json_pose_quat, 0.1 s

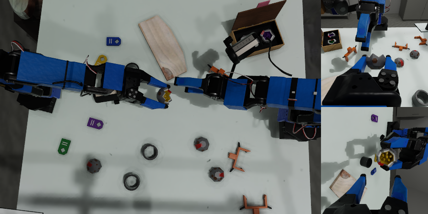R 27 -44 150, 8 83 -55, 1 55 83, 46. L 3 11 147, 3 -94 -35, -100 -4 1, 36. Camera -118 1 722, 16 2 -99, 12 -99 0
{"right": {"position": [0.027, -0.044, 0.150], "rotation": [0.031, 0.024, 0.881, 0.472], "gripper": 0.046}, "left": {"position": [0.003, 0.011, 0.147], "rotation": [0.397, 0.593, -0.569, 0.409], "gripper": 0.036}}

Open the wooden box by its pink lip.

{"right": {"position": [0.015, -0.037, 0.152], "rotation": [0.027, -0.001, 0.876, 0.481], "gripper": 0.045}, "left": {"gripper": 0.000}}
